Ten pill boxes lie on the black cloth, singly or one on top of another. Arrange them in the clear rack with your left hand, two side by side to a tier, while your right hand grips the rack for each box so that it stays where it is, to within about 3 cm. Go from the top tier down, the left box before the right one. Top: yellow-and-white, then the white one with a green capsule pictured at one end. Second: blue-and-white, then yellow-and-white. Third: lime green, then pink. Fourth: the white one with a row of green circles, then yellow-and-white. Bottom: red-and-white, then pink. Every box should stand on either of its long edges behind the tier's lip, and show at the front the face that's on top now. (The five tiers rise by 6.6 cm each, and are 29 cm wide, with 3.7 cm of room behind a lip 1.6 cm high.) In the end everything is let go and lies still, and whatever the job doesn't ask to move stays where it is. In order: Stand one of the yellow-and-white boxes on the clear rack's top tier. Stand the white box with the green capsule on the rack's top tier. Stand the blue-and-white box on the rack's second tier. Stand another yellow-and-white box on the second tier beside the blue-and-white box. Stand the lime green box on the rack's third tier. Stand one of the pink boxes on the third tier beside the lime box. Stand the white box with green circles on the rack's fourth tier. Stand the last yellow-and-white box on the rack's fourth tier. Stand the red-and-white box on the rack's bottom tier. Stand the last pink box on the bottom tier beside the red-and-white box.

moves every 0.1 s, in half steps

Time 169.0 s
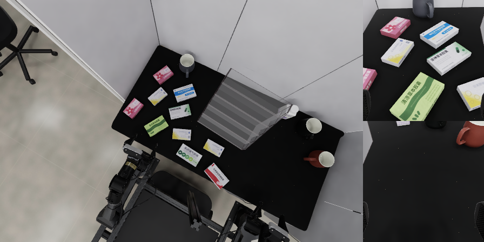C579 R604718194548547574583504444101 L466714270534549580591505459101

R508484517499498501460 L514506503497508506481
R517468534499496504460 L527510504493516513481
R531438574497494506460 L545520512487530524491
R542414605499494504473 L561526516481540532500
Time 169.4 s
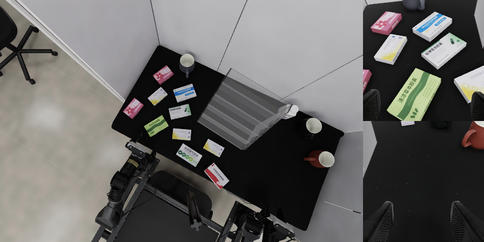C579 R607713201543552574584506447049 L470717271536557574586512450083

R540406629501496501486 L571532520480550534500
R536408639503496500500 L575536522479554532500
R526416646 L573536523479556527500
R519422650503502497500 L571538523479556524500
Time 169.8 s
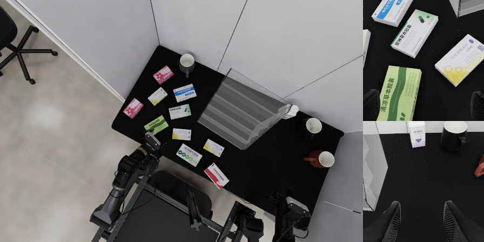C579 R612699224540553575586507449040 L481725274541574553564518425083

R511430653504506493500 L561538524480558523500
R506436654506506492500 L554540529482560521500
R496442656509506492500 L545542528482560518500
R492448657510506490500 L541544530482560515500
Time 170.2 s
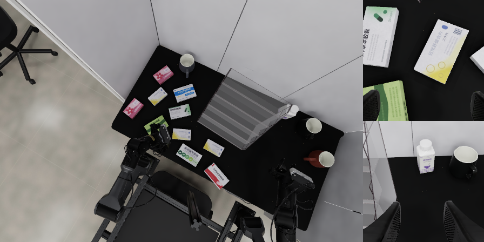C579 R612690249544551574584505447040 L488733278543586527531514406083

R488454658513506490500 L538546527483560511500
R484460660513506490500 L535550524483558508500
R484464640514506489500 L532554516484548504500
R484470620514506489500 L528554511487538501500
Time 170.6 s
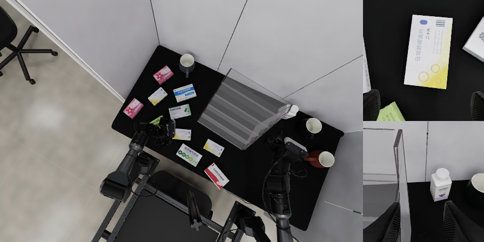C579 R609685275548545575583504444040 L493743281542591504500504400083

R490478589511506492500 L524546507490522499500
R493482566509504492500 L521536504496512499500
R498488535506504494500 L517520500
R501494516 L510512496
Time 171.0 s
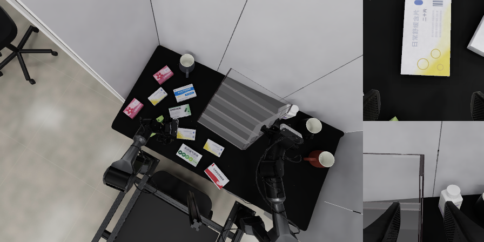C579 R607683286550540577582504444040 L495748283542591499493503400083

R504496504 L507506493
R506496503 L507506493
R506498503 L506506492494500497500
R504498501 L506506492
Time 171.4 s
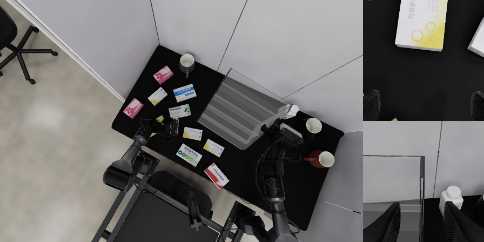C579 R607683286550540577582505443040 L495748283542591499492503400082

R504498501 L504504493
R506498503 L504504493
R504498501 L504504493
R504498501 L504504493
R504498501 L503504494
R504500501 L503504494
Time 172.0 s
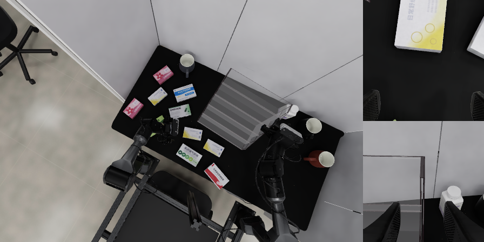C579 R607683286551540577582505443040 L495749283542591499492502400082

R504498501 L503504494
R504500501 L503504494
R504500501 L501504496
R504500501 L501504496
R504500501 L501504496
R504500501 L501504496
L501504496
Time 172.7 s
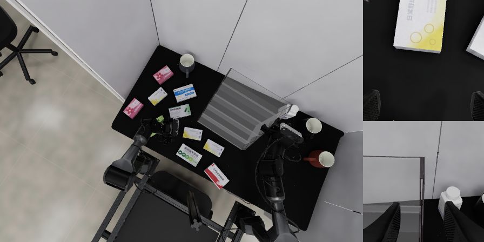C579 R607683286551539576582504443040 L495749283543590498492502400082

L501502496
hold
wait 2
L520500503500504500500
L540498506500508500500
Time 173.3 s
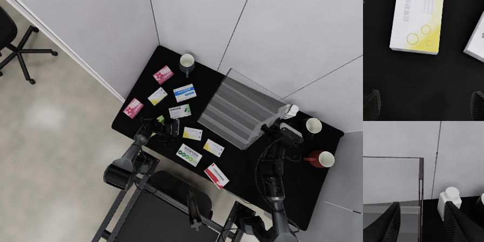C579 R608683286552539576582504443040 L497750282542590496491500400082

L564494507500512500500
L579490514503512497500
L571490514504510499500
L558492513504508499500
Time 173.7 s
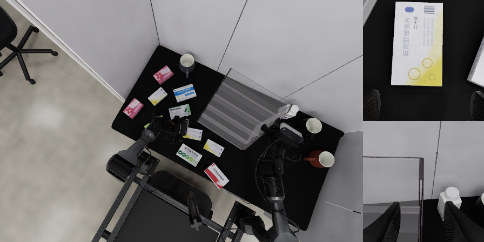C579 R608683286552539576582504443040 L507750282542590492483499401082

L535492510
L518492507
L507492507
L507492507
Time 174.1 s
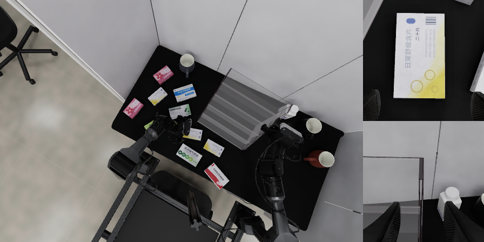C579 R608683286552539576582504443040 L510749282542590492482499402082

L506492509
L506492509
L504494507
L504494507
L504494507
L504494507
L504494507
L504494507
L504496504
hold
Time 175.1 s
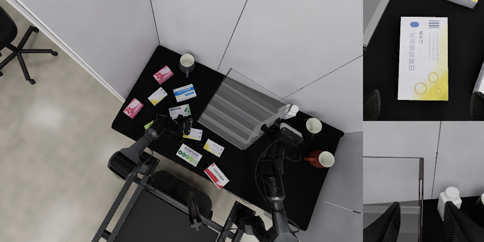C579 R608683286552539576582504443040 L511749283543590493482500402082

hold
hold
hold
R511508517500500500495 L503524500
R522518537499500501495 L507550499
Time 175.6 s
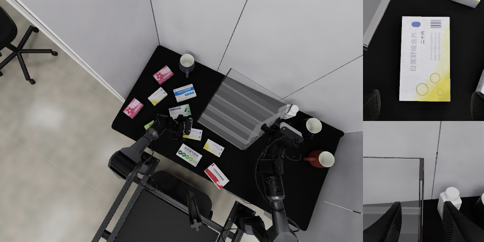C579 R609683287552539576581504442037 L511750284542590494482501402082

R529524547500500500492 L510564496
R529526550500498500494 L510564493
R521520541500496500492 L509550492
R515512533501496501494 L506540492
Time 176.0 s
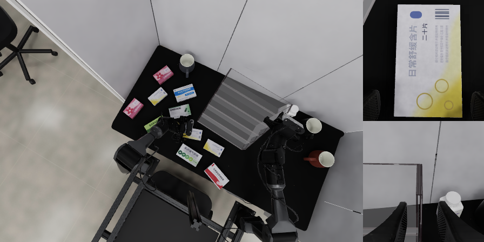C579 R614688294553540575581503441027 L513760284542591494482502402082

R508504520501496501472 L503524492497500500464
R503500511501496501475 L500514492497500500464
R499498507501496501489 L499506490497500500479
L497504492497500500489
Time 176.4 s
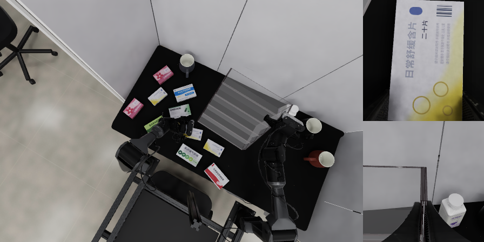C579 R614688296552540575581503442002 L513761284542591494482502402058

L497504489496500499489
L497504489496500499489
L499496493
L501488496
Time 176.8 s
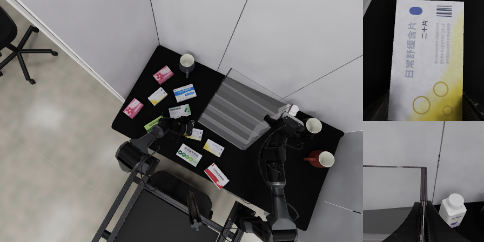C579 R614688296552540575582503442002 L514761284542590494482502402058

L507462499503498497490
L514436500507502496490
L534394517534510492490
L549362533558514488490
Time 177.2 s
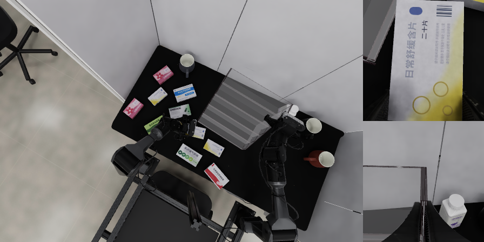C579 R614688297552540576582503443002 L518750286545589503479514403058

L562344548576514481490
L565340560584510476490
L570338565584508471490
L573336565581508468490
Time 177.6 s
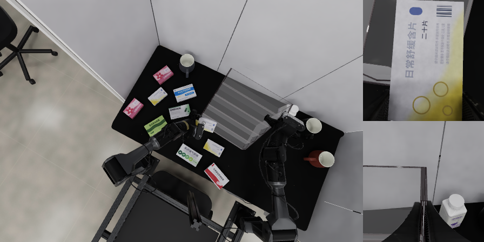C579 R614688297551540576582503443002 L529727294556574536476557421058

L577334564578510468490
L579334563575512468490
L580334561572514471490
L582342563569516473490
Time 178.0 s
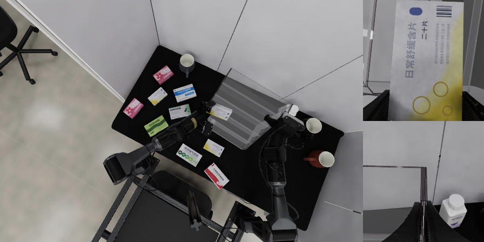C579 R614688297551540576582503443002 L542702306569544558483587454058

L578348558568518478490
L575352555568522481490
L563368555565522489490
L553384560562522495490
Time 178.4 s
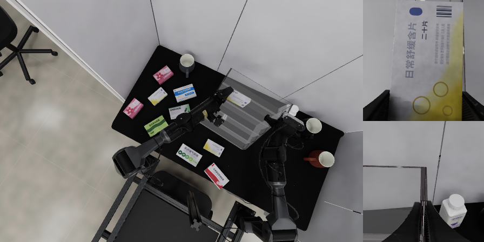C579 R614688297551540576582503443002 L555681316579514559488599491058

L541420561552518504490
L531448562545514512490
L522480554527508513490
L515498547514504511490
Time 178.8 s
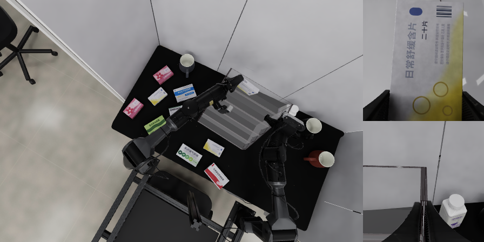C579 R614688297551540576582503443002 L562674326584505555484597516058

L508506534504502507490
L503508523
L499502513
L494496508
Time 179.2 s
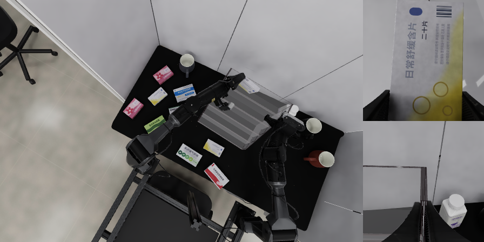C579 R614688297551540576582503443002 L564677328585508553480596518058

L491490508
L491488508
L491490508
L491490508
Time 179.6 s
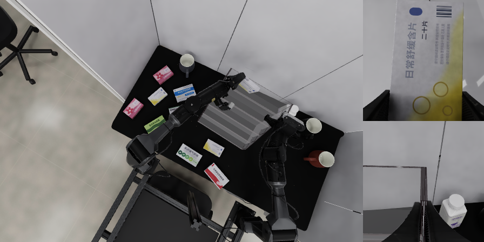C579 R614688297551540576582503443002 L564676329585507553480596518058

L490492507
L490490507
L490492507
L490490507
L490492507
L490492507
L490492507
L490492507
L490492507
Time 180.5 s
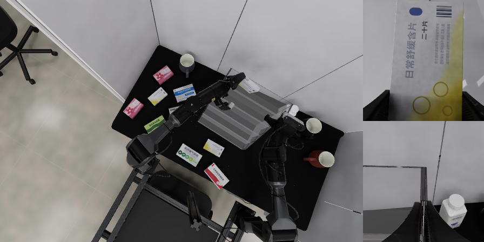C579 R614688297551540576582503443002 L564676329585507553481596518058

L490492507
L490492507
L490492507
L490492507
L490492507
L490492507
L491492506
L494492503
L497494500
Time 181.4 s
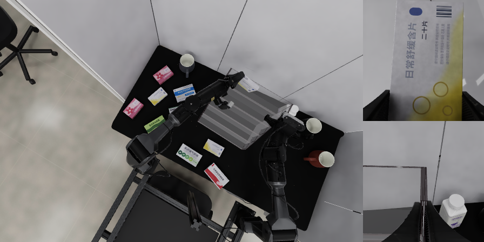C579 R614688297551540576582503443002 L563676330584507554481597517058

L499494499
L497494500
L500506500500496500490
L503518503497492500490
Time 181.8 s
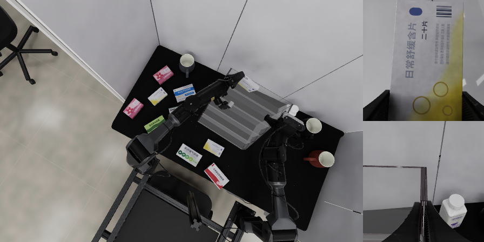C579 R614688297551540576582503443002 L563676330584507554482597517058

L500530506497494503490
L501542504496498504490
L499540496497504506490
L494534489497508506490
